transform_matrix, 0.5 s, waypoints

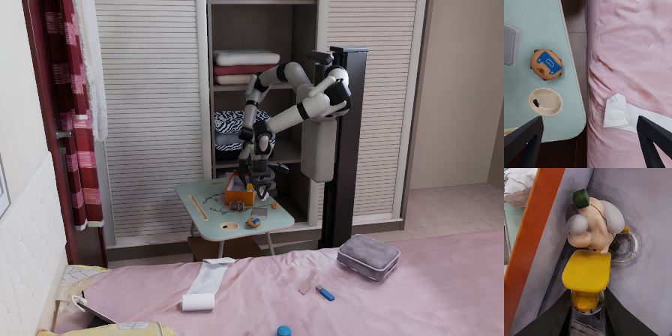R 246 -184 29, -6 33 -94, 99 -8 -10, 25. L 356 238 183, 1 0 -100, 14 99 0, 79. Camera 927 1695 851, -33 -88 -34, -94 35 0
right matrix: 0.110 0.992 -0.064 0.246 0.942 -0.084 0.326 -0.184 0.318 -0.097 -0.943 0.029; gripper: 0.025
left matrix: -0.989 0.145 0.007 0.356 0.145 0.989 0.000 0.238 -0.007 0.001 -1.000 0.183; gripper: 0.079

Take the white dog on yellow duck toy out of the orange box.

right matrix: 0.057 0.996 -0.075 0.253 0.946 -0.030 0.321 -0.174 0.318 -0.089 -0.944 0.115; gripper: 0.000
left matrix: -0.990 0.143 0.008 0.356 0.143 0.990 0.000 0.238 -0.008 0.001 -1.000 0.183; gripper: 0.080
